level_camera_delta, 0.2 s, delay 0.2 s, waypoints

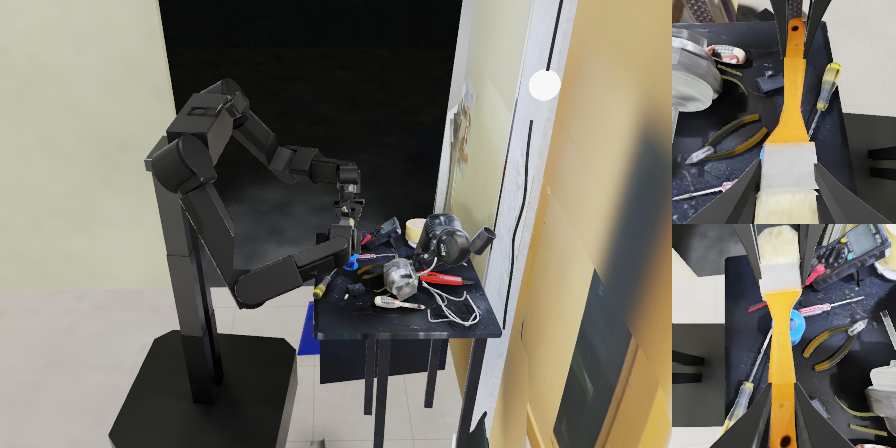R 28 1112 1498, 8 75 66, 99 0 -11, 15. L 39 1117 1608, -1 71 -70, -100 0 1, 36. Camera 1251, 0 56 83, 100 0 0

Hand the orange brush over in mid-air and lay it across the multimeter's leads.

R500500500501501500529 L501498500499500500484
